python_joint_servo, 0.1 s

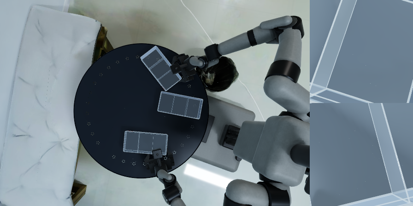R joints -12 70 -44 -115 39 23 -8, 388 -204 25, 42 41 -81, 69 -72 -1, 89. L joints -7 80 -43 -120 29 15 -19, 340 207 26, 31 -50 -81, -85 -53 1, 89. Camera 419 40 1216, 2 -5 -100, -94 -34 0
right.servo_j([-0.213, 1.224, -0.773, -2.007, 0.677, 0.408, -0.148])
right.gripper.move(0.089)
left.servo_j([-0.128, 1.388, -0.754, -2.098, 0.503, 0.265, -0.329])
left.gripper.move(0.089)

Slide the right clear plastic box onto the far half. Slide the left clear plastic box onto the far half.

right.servo_j([-0.237, 1.193, -0.753, -1.955, 0.615, 0.403, -0.250])
left.servo_j([-0.150, 1.334, -0.733, -2.067, 0.484, 0.301, -0.375])
left.gripper.move(0.090)
